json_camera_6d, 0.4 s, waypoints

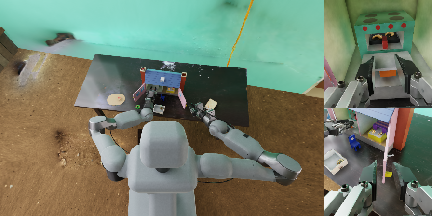R 201 -22 1238, -38 -45 81, 90 -39 21, 23. L -68 -172 1465, 14 -73 67, 99 14 -6, 27. Camera 1274, 1 -47 -88
{"right": {"position": [0.201, -0.022, 1.238], "rotation": [-0.214, -0.805, -0.553, 0.898, -0.385, 0.213], "gripper": 0.023}, "left": {"position": [-0.068, -0.172, 1.465], "rotation": [0.047, -0.675, -0.737, 0.989, 0.137, -0.062], "gripper": 0.027}}

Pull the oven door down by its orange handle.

{"right": {"position": [0.201, -0.023, 1.238], "rotation": [-0.214, -0.805, -0.553, 0.898, -0.385, 0.213], "gripper": 0.024}, "left": {"position": [-0.064, -0.186, 1.467], "rotation": [0.047, -0.675, -0.736, 0.988, 0.140, -0.065], "gripper": 0.026}}
